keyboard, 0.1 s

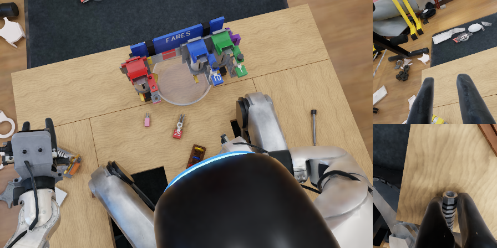R 106 759 75, -1 100 1, -51 -2 86, 14. L -275 514 112, -28 29 92, 91 39 15, 24. Camera 942, 0 97 22, 100 0 0

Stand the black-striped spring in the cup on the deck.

R> x14
